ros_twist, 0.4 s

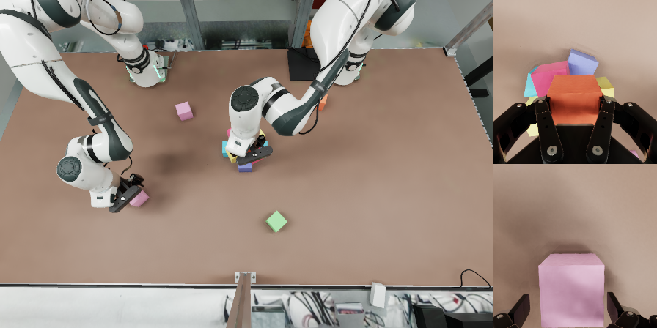R 647 -478 36, 0 0 -100, 74 -68 0, 88. L 509 17 155, 0 0 -100, 34 -94 0, 57. Camera 830 28 935, -33 -2 -94, 0 100 -2

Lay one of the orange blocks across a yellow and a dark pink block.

right_twist: {linear: {x: 0.001, y: 0.000, z: 0.000}, angular: {x: 0.00, y: 0.00, z: 0.00}}
right_gripper: {position: 0.031}
left_twist: {linear: {x: -0.003, y: 0.005, z: -0.002}, angular: {x: 0.00, y: 0.00, z: 0.00}}
left_gripper: {position: 0.088}
